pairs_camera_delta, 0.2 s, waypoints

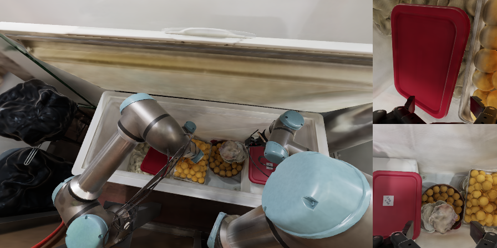R 358 130 868, -7 47 88, -99 -16 1, 88. L -114 223 1167, -45 68 58, 89 38 24, 87. Camera 1456, -7 -37 -92

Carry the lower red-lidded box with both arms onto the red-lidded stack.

R: position x=-19 y=+0 z=+12 rotation rx=+0.7 ry=+1.3 rz=-0.2 | L: position x=-8 y=-4 z=+0 rotation rx=-0.1 ry=+1.2 rz=-0.8 grip=+1
